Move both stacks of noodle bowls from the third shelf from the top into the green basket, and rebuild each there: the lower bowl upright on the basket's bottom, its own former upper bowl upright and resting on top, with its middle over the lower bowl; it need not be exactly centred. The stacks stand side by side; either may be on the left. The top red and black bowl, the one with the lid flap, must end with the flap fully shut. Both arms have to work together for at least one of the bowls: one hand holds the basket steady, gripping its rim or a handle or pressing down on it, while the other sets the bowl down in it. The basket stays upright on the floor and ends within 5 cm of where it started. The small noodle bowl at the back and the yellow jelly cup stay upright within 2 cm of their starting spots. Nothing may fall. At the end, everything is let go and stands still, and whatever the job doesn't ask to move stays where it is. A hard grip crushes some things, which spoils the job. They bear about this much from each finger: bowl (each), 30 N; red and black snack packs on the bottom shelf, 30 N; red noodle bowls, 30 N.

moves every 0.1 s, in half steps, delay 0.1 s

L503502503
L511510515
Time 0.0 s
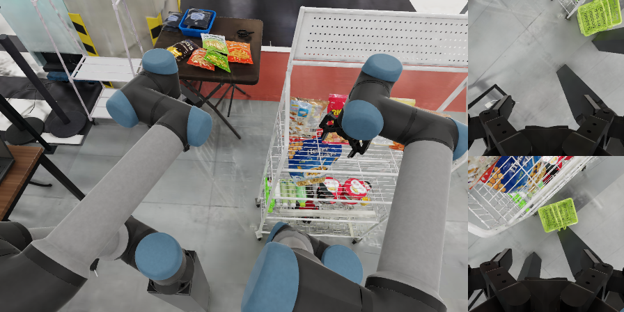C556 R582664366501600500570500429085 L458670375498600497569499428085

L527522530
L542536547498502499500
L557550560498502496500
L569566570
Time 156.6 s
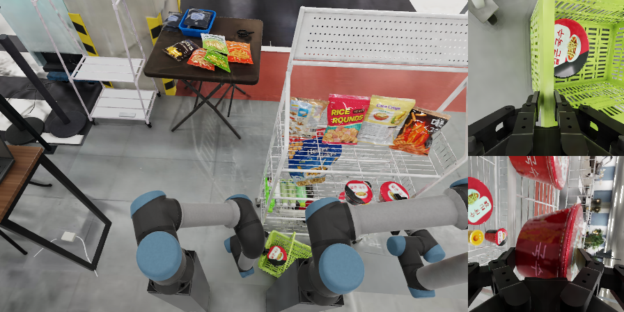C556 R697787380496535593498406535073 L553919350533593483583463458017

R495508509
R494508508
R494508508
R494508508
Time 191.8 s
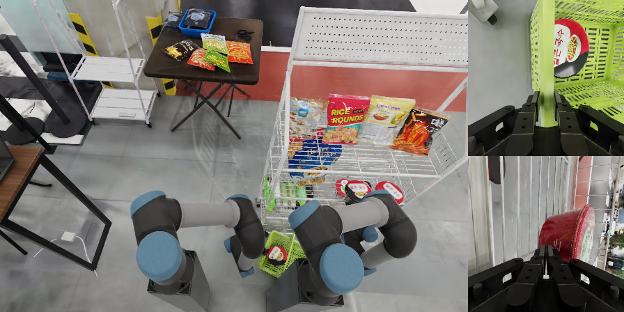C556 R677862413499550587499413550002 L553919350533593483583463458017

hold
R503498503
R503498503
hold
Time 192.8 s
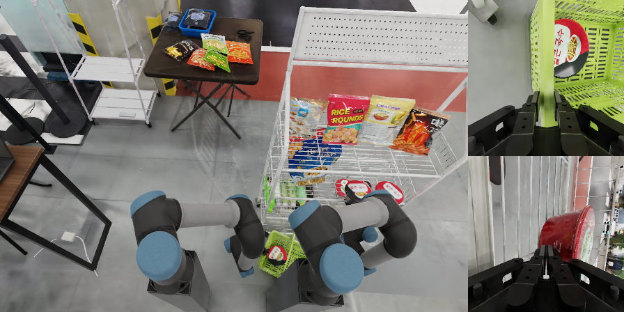C556 R677862413499550587499413550002 L553919350533593483583463458017

R506490499
R507490501
R507490501503500500498
R508490499
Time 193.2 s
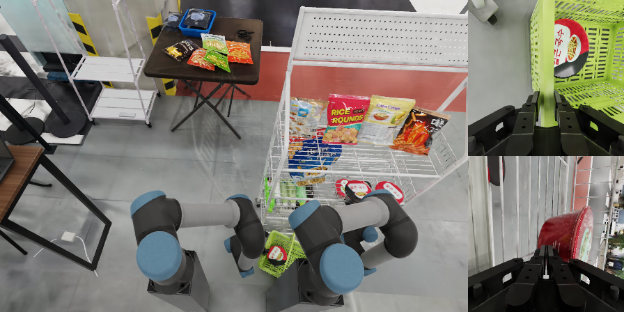C556 R677862413498550587499413550002 L553919350533593483583463458017

R508488499
R506490499
R507488501
R507488501501502498498
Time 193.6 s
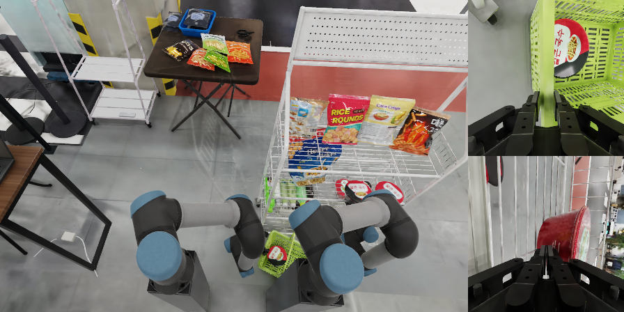C556 R677861413498549587500413549002 L553919350533593483583463458017

R508488499504502498498
R508488499
R500500500500500500498
R500500500500500500498
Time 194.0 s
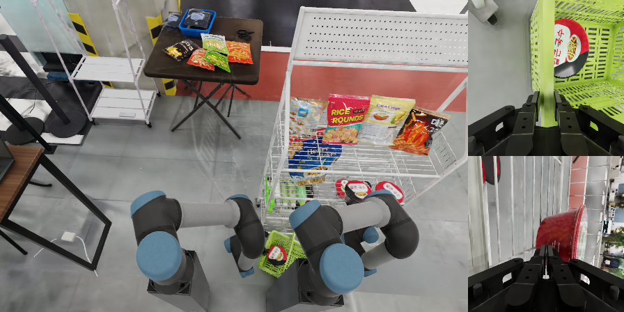C556 R677860413499548588500412548002 L553919350533593483583463458017

hold
R504496501
hold
hold
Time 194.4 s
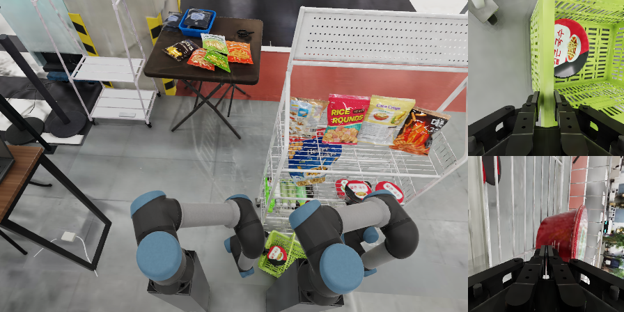C556 R677860413499548588500412548002 L553919350533593483583463458017

R501496498
R503494497
R503494497
R507492498503500497498
R507492498
R507492498
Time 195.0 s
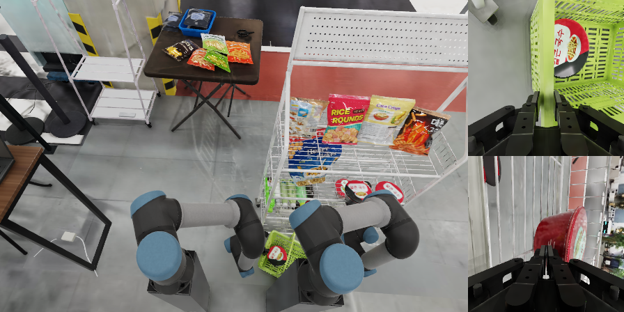C556 R677859412499548588500412548002 L553919350533593483583463458017

R504494498
R507492498
R507490498
R508488499503500500498
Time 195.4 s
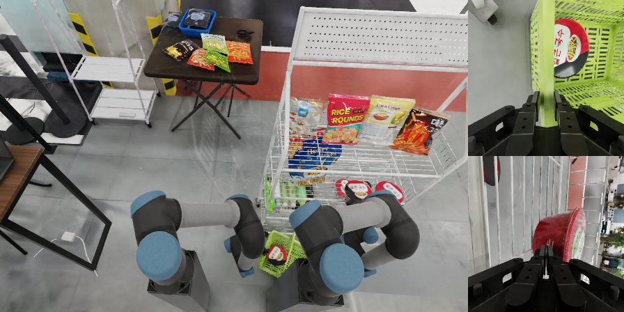C556 R677859412499547588500412547002 L553919350533593483583463458017

R508488499
R508488499
R506490499
R507490501503500497498
